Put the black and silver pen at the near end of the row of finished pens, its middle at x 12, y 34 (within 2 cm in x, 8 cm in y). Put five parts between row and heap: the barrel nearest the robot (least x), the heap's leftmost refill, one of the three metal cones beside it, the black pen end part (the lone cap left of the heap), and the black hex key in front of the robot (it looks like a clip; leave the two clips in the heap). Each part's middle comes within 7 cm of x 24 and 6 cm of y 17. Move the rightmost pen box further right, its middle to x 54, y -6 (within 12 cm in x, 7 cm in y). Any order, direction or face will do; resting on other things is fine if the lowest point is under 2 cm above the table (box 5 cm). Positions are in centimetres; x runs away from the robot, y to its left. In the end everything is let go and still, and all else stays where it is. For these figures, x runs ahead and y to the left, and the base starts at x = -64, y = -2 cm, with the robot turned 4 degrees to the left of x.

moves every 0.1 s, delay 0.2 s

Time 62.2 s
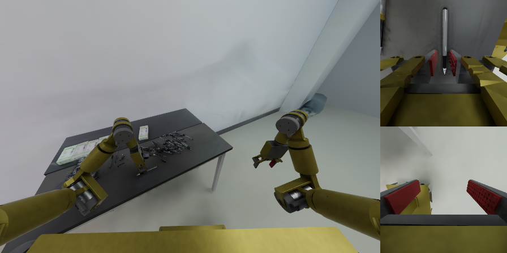C537 R605648343501600502600499502084e617619299 L425656345500600500546500411023e382611303 E500537

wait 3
L501501500
L501501499
L501501498
hold
hold
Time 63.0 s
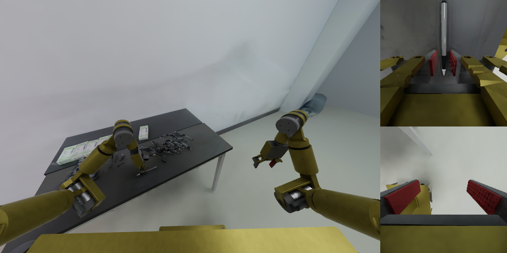C537 R605648343501600502600499502084e617619299 L425658344500600500546500411023e380612303 E500537

L500501500
L500502500
hold
L500502499
hold
L500501500
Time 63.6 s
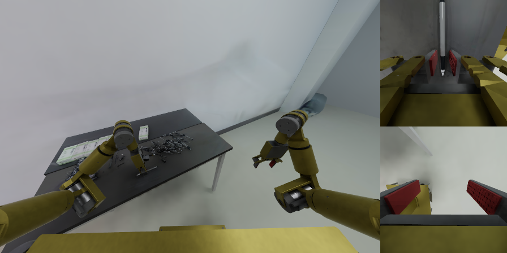C537 R605648343501600502600499502084e617619299 L425658344500600500546500411023e380612302 E500537

L500500500
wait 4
L500499500
L500499500500500500485
L500500500500500500485
L500500500500500500488
hold
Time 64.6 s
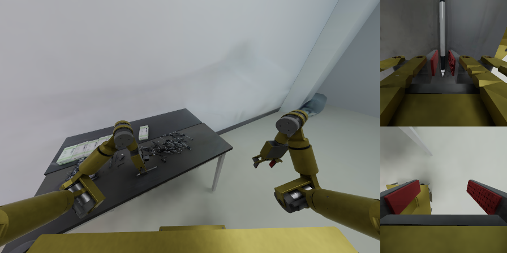C537 R605648343501600502600499502084e617619299 L425658344500600500546500411014e380612302 E500537

hold
hold
L500486500
L500474500
L487468498500498500500
L474466495501497500500
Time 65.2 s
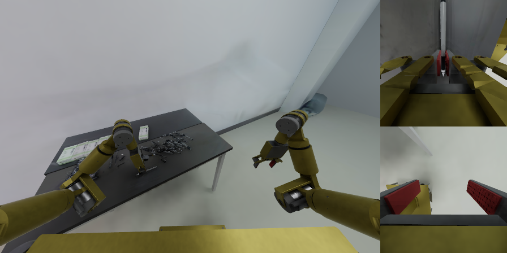C537 R605648343501600502600499502084e617619299 L425655343499600499546500411008e380611303 E500537

L465466495
L460466495
L477481498e479485502
L496495501e488491501
hold
